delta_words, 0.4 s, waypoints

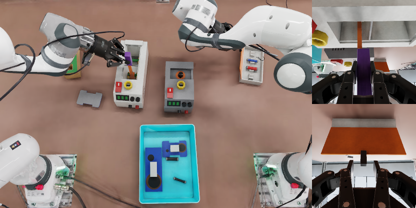R 355 886 592, 82 54 -17, 19 1 98, 39. L -138 860 502, 76 65 -4, 8 -2 100, 24. Camera 1054, -1 95 32, 100 1 0

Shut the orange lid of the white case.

R right 0 tipaway 0 open 1 L left 2 near 10 tipaway 1 cw 1 close 24
